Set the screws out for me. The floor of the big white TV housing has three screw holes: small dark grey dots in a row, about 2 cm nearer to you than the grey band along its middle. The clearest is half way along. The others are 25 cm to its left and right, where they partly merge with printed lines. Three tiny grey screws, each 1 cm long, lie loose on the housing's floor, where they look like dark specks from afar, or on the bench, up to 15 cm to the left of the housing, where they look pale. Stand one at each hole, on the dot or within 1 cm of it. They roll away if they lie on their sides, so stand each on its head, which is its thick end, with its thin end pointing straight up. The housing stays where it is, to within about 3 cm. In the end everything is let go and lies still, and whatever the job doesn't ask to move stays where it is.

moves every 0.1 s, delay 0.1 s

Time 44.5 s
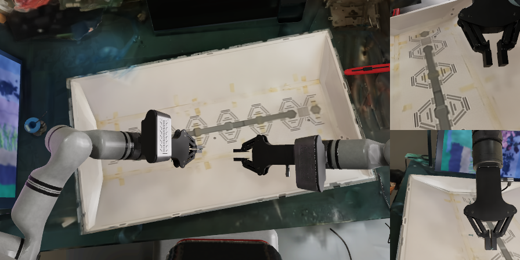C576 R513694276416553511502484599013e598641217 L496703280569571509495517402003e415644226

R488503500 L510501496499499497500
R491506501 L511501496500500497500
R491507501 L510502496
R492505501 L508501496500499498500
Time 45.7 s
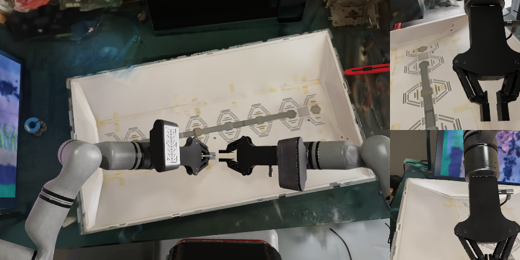C576 R506698276415551510502484599013e592644218 L503704277574566510498516401003e419647221

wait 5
R498501500500499501500
R496503500
R495503500
R495502501
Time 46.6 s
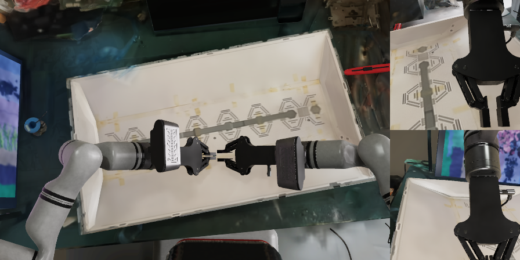C576 R505699276414550509501484599013e591645219 L503704277574566510498516401003e419647221

R495503501
R495503501
R496502500
R497501500
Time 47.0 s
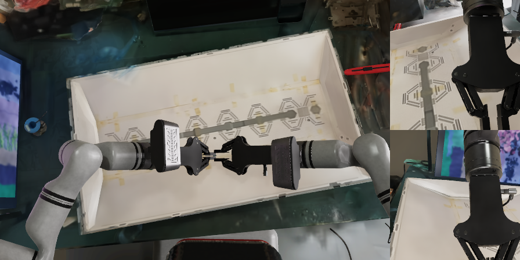C576 R503700277414550509501484599013e590645220 L503704277574566510498516401003e419647221

R498501500
hold
R499501500
R499502500
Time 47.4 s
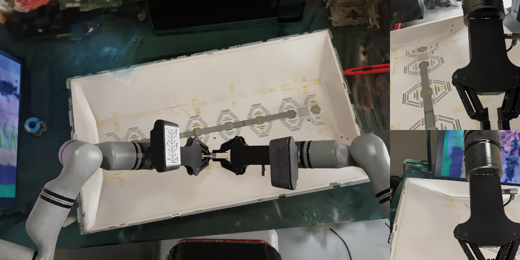C576 R503701277414550509501484599013e590646220 L503704277574566510498516401003e419647221

R499502500
R498501501
R498501501
R498501500
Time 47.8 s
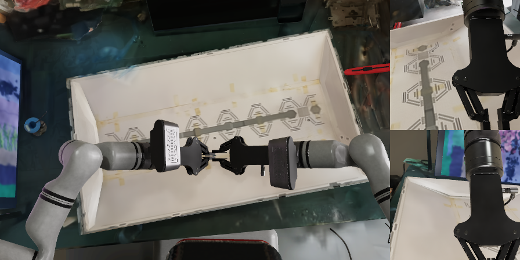C576 R502701277414550509501484599013e589646220 L503704277574567510499516401003e419647221

R500500500
L501498499
L501498499
R502499499
R502499499
R503498499
R503498499
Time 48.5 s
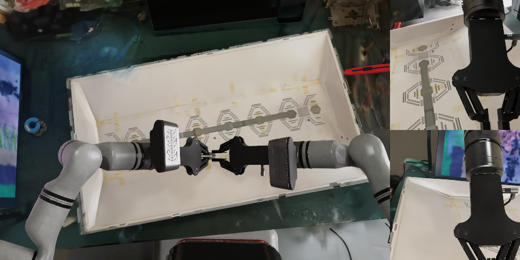C576 R502701277414550509501484599013e589646220 L503704277574566510498516401003e419647221

R503499499
hold
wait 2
R501501500500500500495
R500501500500500500495
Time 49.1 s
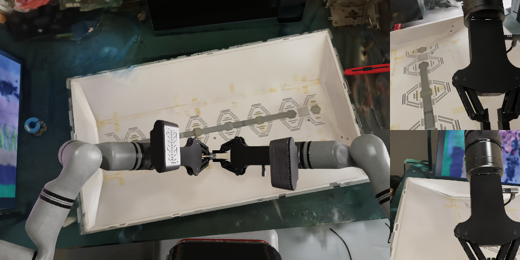C576 R503701276414550509501484599011e590646220 L503704277574566510498516401003e419647221

R499501500500500500495
R498501500500500500495
R498500500500500500495
hold
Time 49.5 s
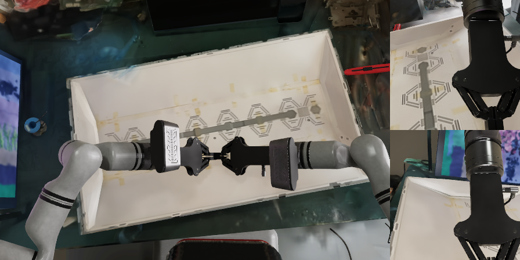C576 R503701276414550509501484599001e590646220 L503704277574566509498516401003e419647221

hold
hold
R499500500500500500514
R499500500500500500508
R500500500500500500505
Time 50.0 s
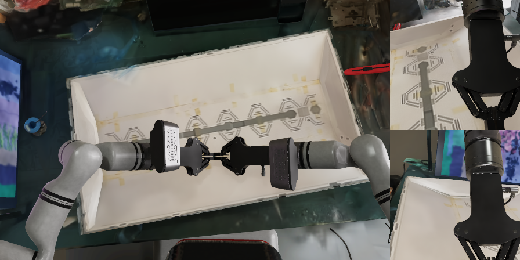C576 R503701276414550509501484599006e590646220 L503704277574566510498516401003e419647221

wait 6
R499500500
R499501501
R498502500
R498502500
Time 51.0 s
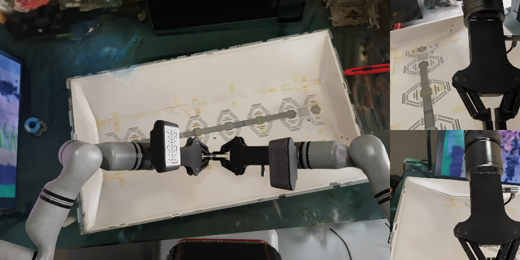C576 R502701277414550510502484599007e589646220 L503704277574566510498516401003e419647221

R498502500
R500500500
hold
hold
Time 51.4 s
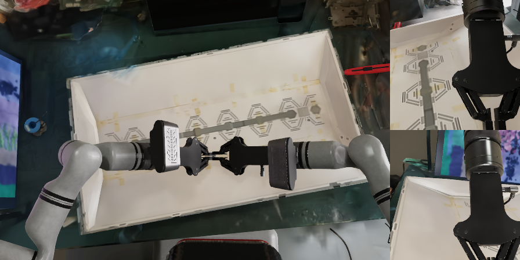C576 R502702277414550510502484599006e589646220 L503704277574567510498516401003e419647221

hold
R500501500500500500495
R499501500500500500495
hold
hold
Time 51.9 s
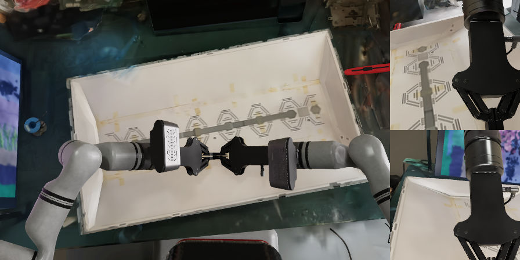C576 R502701277414550510502484599001e589646220 L503704277574566510498516401003e419647221

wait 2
R500500500500500500506
hold
L500501500500500500514
L500501500500500500511
L496501500500500500507
L493500501
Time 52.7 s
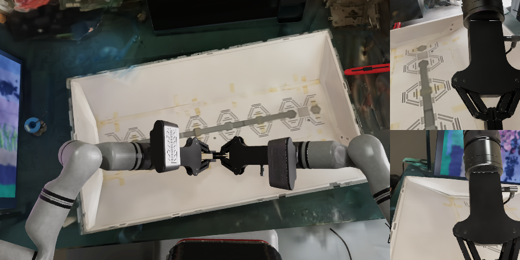C576 R502702277414550510502484599001e589646220 L503704277574566510498516401013e419647221

R508500503499500499500 L484495502501501501500
R517500507499501497500 L475493502501502502500
R529501513497503493500 L477495503505505506500
R534501514496503491500 L482499504508508509500
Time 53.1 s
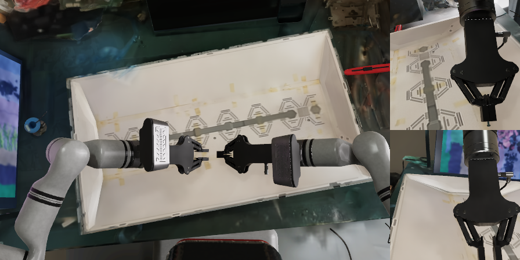C576 R507702278416554509503488599001e592644222 L496701278573568509494520402014e415645222

R527500512498502492500 L489501503507507507500
R528500512497503490500 L489502503507507508500
R533501513495505488500 L489502503509510509500
R528501512497503490500 L491501504507508507500
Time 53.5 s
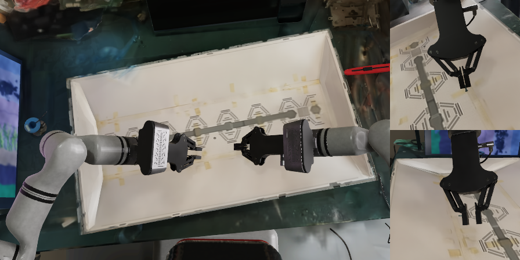C576 R519702283425565510507494600001e597639226 L493701279567573509480530407014e413642225

R528501510497503489500 L490502504507508508500
R532501512495505486500 L489502504509511510500
R524500510498503489500 L492502503506508507500
R524500510498504489500 L492502504506508507500
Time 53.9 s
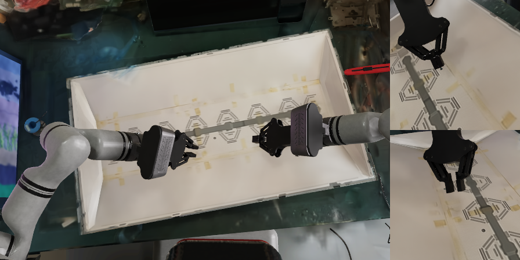C576 R529703287436576510512497599001e601633231 L491700280561578509467536413014e411640230

R531501511495506486500 L490502504508511510500
R538500516496507484500 L489501506509514511500
R537499516496507484500 L489501506509514511500
R523500510498504490500 L491501505505508507500
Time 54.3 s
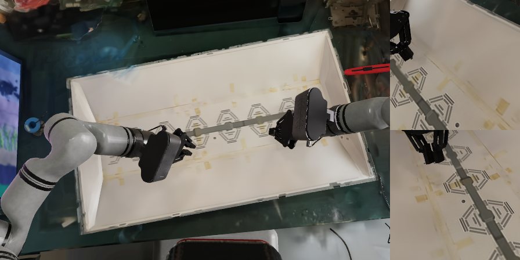C576 R542704291454588509523502597001e603627236 L488701282552585508447540425014e411637235

R523499511499503491500 L492501504504508507500
R531501511497506488500 L491502504505511509500
R527499512498505489500 L492502505505509507500
R526500511499504491500 L492502505505508506500
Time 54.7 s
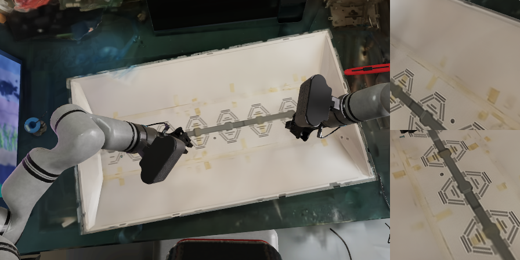C576 R551704295465593508528502596001e603623241 L487701283547588507436539434014e412634240

R532503512498505490500 L491502505505509507500
R535504514498506489500 L492501505504509508500
R523510511499504493500 L491501506504510508500
R513515506500502497500 L491501506505511508500
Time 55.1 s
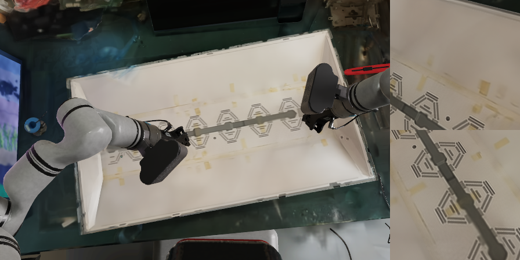C576 R563706300479598508535500594001e601620245 L485701284539592507423536447014e413631244

R507517502 L491501506504509507500
R503509501 L494501504502505504500
R502504500 L492501505503508506500
L489502506504513509500
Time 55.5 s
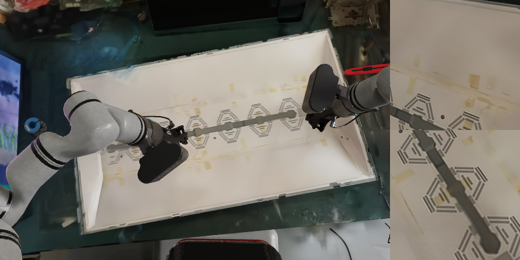C576 R565710301480598508536500593001e600621246 L483701285534594506416533457014e414629248

L488501509504513510500
L489500508503511508500
L491500507503509507500
L493501505502505505500
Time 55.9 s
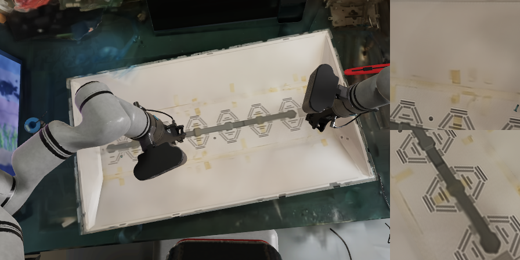C576 R565710301480598508536500593001e600621246 L480701287524597506406525475014e417625253

L493501505502505504500
L491501506501506504500
L490501507501506505500
L493500504501503503500
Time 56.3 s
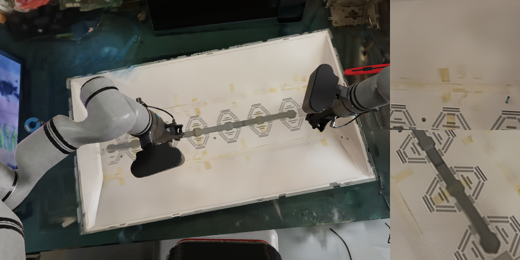C576 R565710301480598508536500593001e600621246 L478701289520598505403520484014e418624255

L496500502
L497500502
L497501502
L497501501
L497501501
L497500501
L498500501
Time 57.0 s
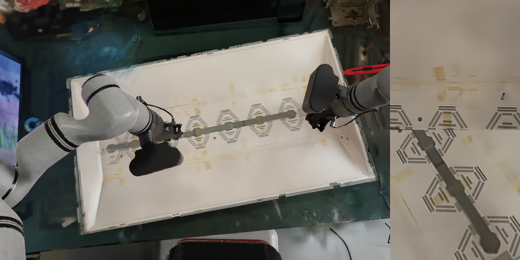C576 R565710301480598508536500593001e600621246 L477701289519598506403520485014e418623256

hold
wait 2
R501501499500500499500
R501503499
R500503499
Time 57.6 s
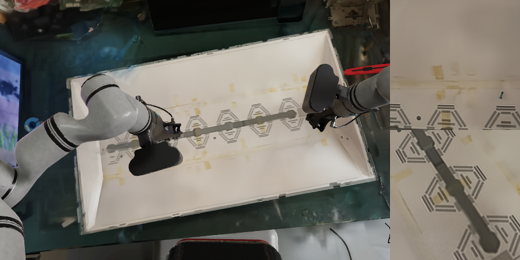C576 R565710301481598508536500593001e600621245 L477701289519598506403519485014e418623256

R500502499
R501502499
R501502499
R501503499
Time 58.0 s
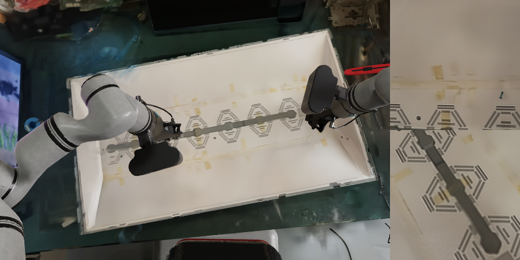C576 R565711301481598508536500593001e600621245 L477701289519598506403519485014e418623256

R501502500
R500502500
R500502500
R500502500
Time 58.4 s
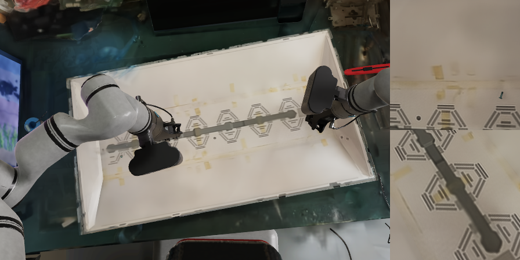C576 R565712300481598508536500593001e600622245 L477701289519598506403519484014e418623256

R500500500
hold
R500499500
R500498500
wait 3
R501499500500500500514 L500502500501504502500
R500499500500500500508 L500505500501508504500
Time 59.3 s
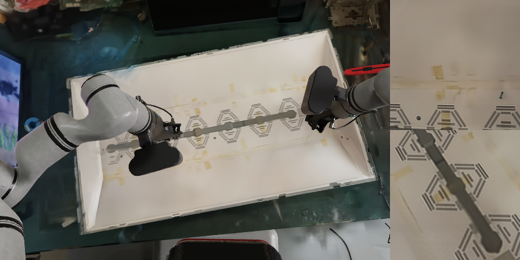C576 R565712300481598508536500593004e600622245 L476702289517598506403518486014e419623256

R500499500500500500505 L501506500501512507500
L501506501501514508500
L502505501501516508500
R500498500 L501506500501516509500
